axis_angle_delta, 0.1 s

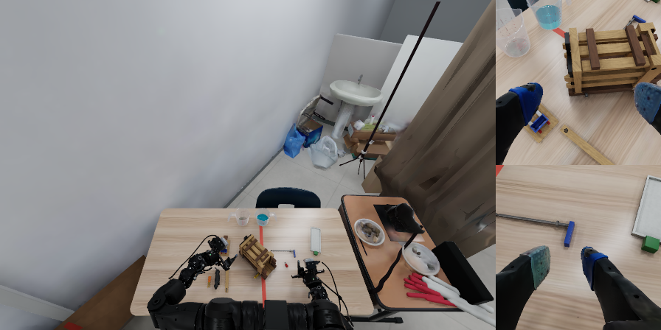R 315 -203 84, 88 17 -45, 19 -98 1, 26. L 317 164 207, 56 -65 -51, -76 -64 -1, 79. Camera -109 75 1221, 70 2 -71, 3 -100 1

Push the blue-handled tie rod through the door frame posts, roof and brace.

right position: 2.7 1.4 -3.4; rotation: -0.15 0.30 -0.94 10.9; gripper: 2.6
left position: -2.7 4.0 -1.5; rotation: -0.79 -0.60 -0.12 13.5; gripper: 8.0
